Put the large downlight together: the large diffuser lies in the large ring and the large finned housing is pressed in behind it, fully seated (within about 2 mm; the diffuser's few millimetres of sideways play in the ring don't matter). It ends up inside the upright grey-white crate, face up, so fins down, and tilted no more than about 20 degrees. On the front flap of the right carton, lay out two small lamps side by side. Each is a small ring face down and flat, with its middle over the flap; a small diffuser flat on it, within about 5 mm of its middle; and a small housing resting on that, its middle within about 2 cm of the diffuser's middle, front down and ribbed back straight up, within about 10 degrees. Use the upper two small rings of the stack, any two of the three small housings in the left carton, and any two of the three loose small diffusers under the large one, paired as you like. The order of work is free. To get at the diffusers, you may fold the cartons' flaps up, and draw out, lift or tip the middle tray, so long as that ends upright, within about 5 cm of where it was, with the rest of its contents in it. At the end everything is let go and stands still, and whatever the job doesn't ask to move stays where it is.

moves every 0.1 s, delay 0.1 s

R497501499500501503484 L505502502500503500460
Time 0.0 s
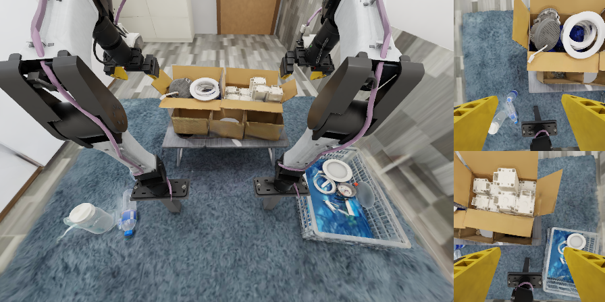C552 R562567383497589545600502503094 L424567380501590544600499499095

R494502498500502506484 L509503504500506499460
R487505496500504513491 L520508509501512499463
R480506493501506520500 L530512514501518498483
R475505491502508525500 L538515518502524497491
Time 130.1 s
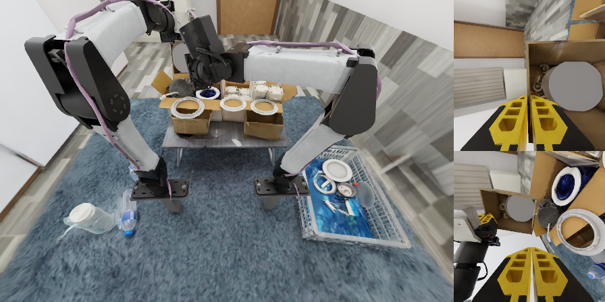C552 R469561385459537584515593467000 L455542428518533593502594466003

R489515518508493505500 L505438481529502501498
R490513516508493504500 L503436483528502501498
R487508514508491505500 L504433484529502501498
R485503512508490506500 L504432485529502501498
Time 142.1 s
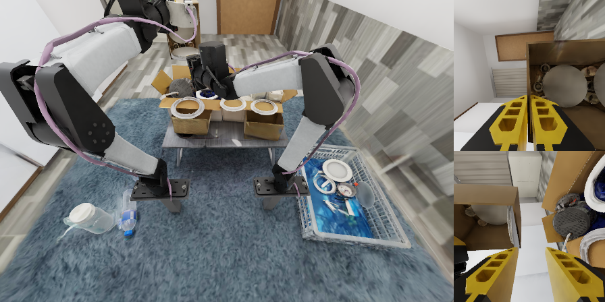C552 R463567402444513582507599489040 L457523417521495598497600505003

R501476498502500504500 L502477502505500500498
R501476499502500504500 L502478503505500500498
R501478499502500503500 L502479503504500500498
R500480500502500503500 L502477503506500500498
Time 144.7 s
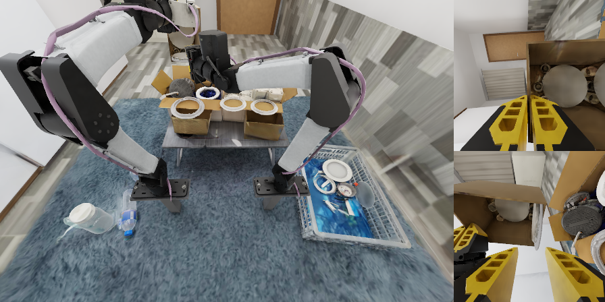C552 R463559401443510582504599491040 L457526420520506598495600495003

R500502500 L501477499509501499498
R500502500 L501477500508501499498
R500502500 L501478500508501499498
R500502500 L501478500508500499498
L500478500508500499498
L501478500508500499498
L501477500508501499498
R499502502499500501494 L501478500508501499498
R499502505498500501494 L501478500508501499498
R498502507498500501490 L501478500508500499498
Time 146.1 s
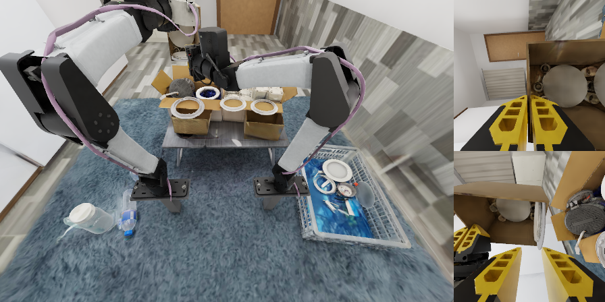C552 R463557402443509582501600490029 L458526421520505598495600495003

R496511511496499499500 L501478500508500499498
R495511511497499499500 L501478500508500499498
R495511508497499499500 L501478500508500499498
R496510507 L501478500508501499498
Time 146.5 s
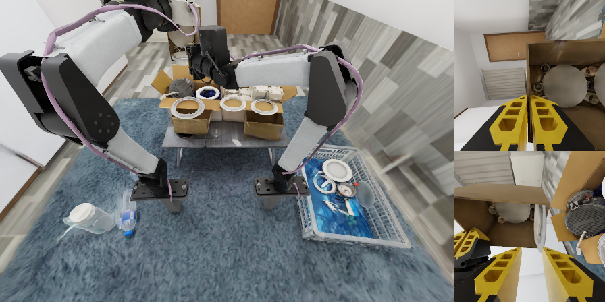C552 R462557403443510582501599488029 L458526420520505598495600495003

R497509507 L501478500508501499498
R497508507 L501478500508500499498
R497508507 L500478500508500499498
R497509507 L500478500508500499498
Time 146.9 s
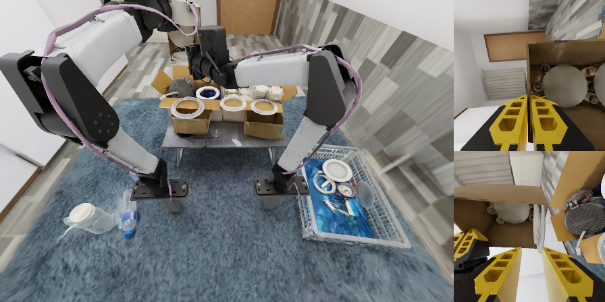C552 R462557404443511582500599488029 L458526420520505598495600495003

R497509506 L501478500508501499498
R497508505 L501478500508500499498
R497506504 L501478500508500499498
R498505504 L501478500508500499498
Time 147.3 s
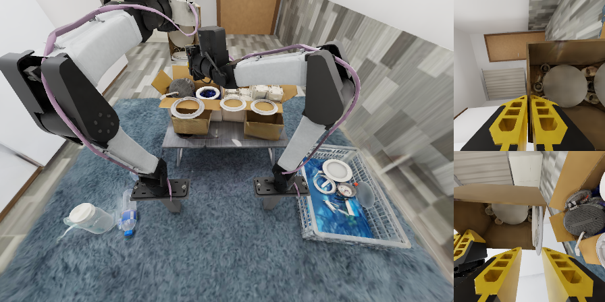C552 R462558404443511581501599487029 L458526420520505598495600495003

R498505504 L501478500508501499498
R498505504 L501478500508501499498
R498505504 L501479499508501499498
R498505504 L500481499508500499498
R498505503 L500482500507500499498
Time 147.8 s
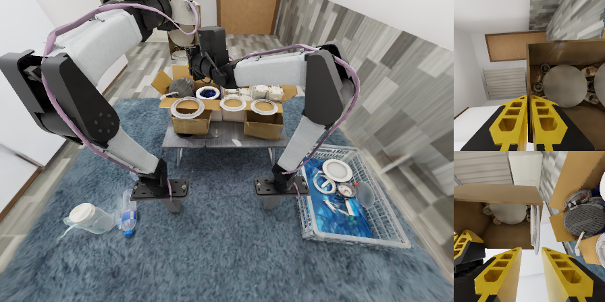C552 R462558405443512581501599487029 L458525421520504598495600496003

R499503502 L500482500507500500498
L500483499507501500498
L501483499507501500498
L501483499507500499498
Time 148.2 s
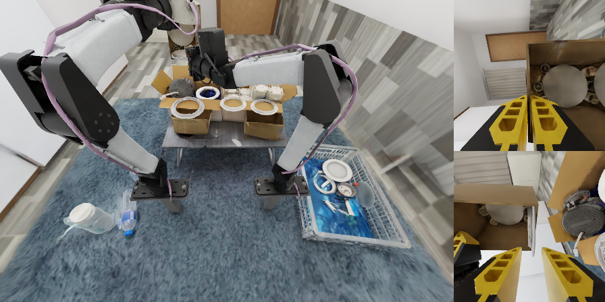C552 R462559405443512581502599486029 L458524421520504598495600497003

L500483499507500499498
L500483499506500499498
L500484499506501499498
L500484499506501499498
L500484499506500499498
L500484499506500499498
R499500500 L500484499506500499498
R499499501 L500484499506501499498
R499499502 L500484499506500499498
R499498502 L500484499506500499498
L500484499506500499498
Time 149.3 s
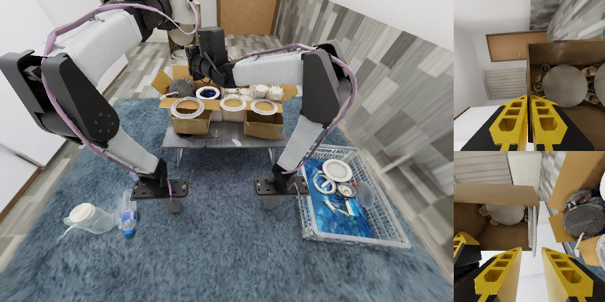C552 R461559406443512581501599486029 L458524421520504598495600497003

L500484499506501499498
R500502499 L500484499506501499498
R500502499 L500485500506500499498
R500502499500500499494 L500485499506500499498
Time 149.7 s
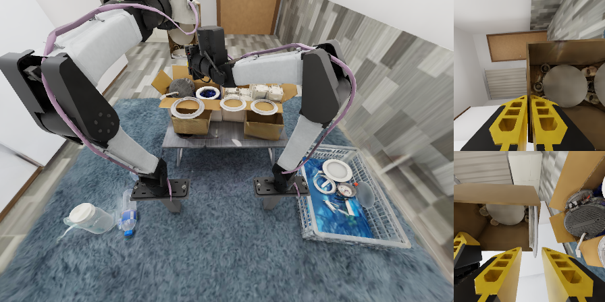C552 R461558406443512581501599487029 L458524421520503598495600498003

R500502499500500499494 L500486500505500499498
R500502499500500499488 L500487499505500499498
R500502499500500499488 L500487499505500500498
R500502499500500499489 L500488500505500500498
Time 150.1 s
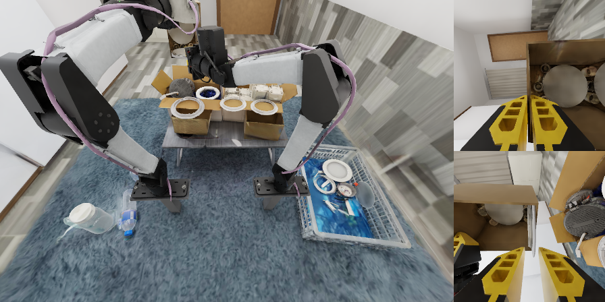C552 R461558406443512581501599486017 L458523421520502598495600499003

R500502499500500499492 L500488499505501500498
R500502499500500499494 L500488500504501499498
L500488499504500499498
L500489499504500500498
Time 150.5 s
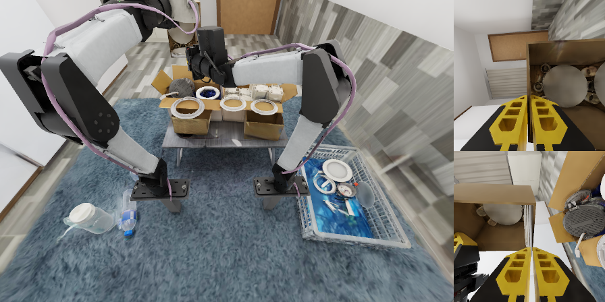C552 R461559406443512581502599486002 L458523421520502598496600499003

L500489500504500500498
L500489499504501500498
L500489499504501500498
L500489499504500499498
L500489499504500500498
L500489500504500500498
L500489499504500500498
L500489499504501500498
L500489499504501500498
L500489499504500500498
L500489499504500500498
L500489500504500500498
L500489499504500500498
L500489499504501500498
L500489499504501500498
L500489499504500500498
L500489500504500500498
L500489499504500499498
L500489499504501500498
L500489499504501500498
L500489499504500500498
L500489499504500500498
L500489500504500500498
L500489499504500500498
L500489499504501500498
L500489499504501500498
L500489499504500500498
L500489499504500500498
L500489500504500500498
R501499497 L500489499504500500498
R502499493 L500489499504501500498
R505498488501500500500 L500489499504501500498
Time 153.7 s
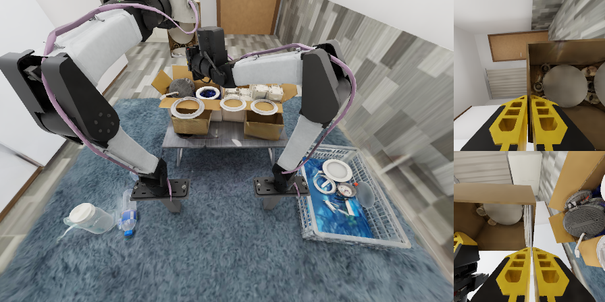C552 R461559406443512581502599487002 L458523421520502598495600499003

R507497483502500500500 L500488499504500500498
R507495479 L500488499504500499498
R507494479503501500500 L500487499505500499498
R506493484 L500487499505500500498
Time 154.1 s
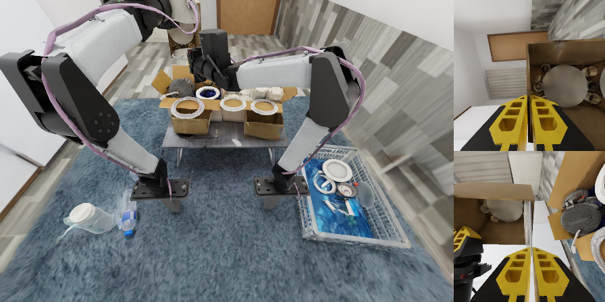C552 R463559401442512581502599488002 L458523421520502598496600498003

R506492489502501500500 L500487499505501500498
R505489496498498500500 L500487499505501500498
R505487499495494500500 L500488499505500500498
R505484501492491500500 L500488499505500500498
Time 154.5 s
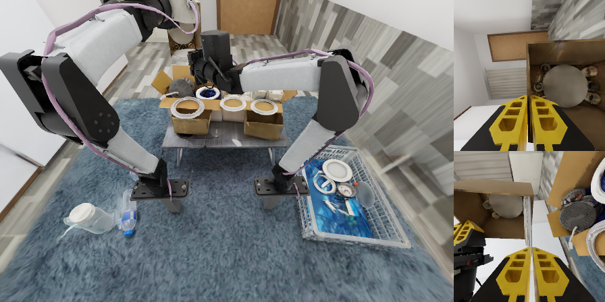C552 R464559398441512580504599488002 L458523421520502598496600499003

R504482502490489500500 L500488499505500499498
R504481501489488501500 L500488499505500500498
R503480500488487502500 L500488499504501500498
R502480499488486502500 L500489499504501500498
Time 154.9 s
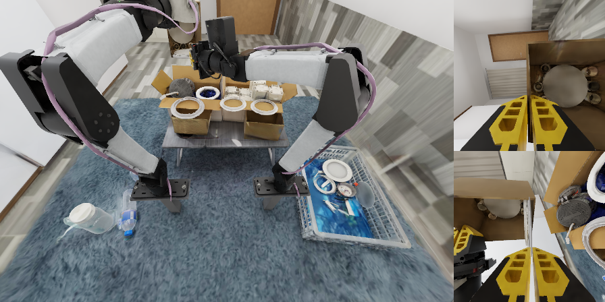C552 R466556400435521573508597479002 L458523421520502598496600499003

R501480499487486502500 L500490499504500500498
R499483500489487502500 L500492500503500500498
R498486500490489502500 L500493500
R497489499492491502500 L500494500
